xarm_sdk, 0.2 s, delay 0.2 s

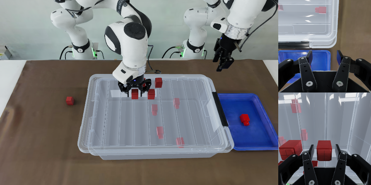R 566 -35 199, 0 1 -100, 0 -100 -1, 56. L 482 335 304, 0 0 -100, -100 0 0, 56. Camera 1062 -44 886, -59 4 -80, 2 100 3
right.set_servo_cartesian([565.6, -35.0, 198.6, -179.7, 0.2, 0.1])
right.set_gripper_position(545)
left.set_servo_cartesian([482.2, 335.2, 304.3, -179.9, 0.1, -90.2])
left.set_gripper_position(548)

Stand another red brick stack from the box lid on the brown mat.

right.set_servo_cartesian([565.6, -35.8, 197.8, -179.7, 0.3, 0.1])
right.set_gripper_position(155)
left.set_servo_cartesian([482.2, 335.2, 304.3, -180.0, 0.2, -90.2])
left.set_gripper_position(546)
